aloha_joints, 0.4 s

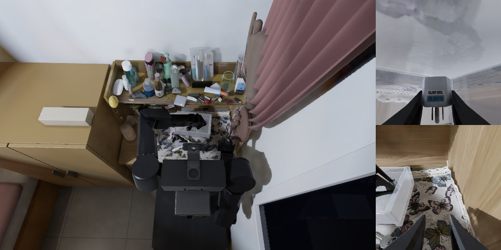R joints 24 -3 -3 -129 3 -2 36, 317 -221 137, 92 -10 -37, -10 -99 0, 30. L joints 70 -10 -112 73 -100 -6 19, 483 -90 42, 29 -58 -76, 89 45 0, 35. Camera -193 27 1303, 46 0 -89, 2 -100 1
[1.215, -0.175, -1.960, 1.270, -1.751, -0.104, 0.337, 0.35, 0.417, -0.057, -0.050, -2.244, 0.047, -0.032, 0.636, 0.30]

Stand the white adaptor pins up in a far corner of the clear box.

[1.199, -0.154, -1.973, 1.225, -1.768, -0.112, 0.323, 0.22, 0.417, -0.057, -0.050, -2.244, 0.047, -0.032, 0.636, 0.30]
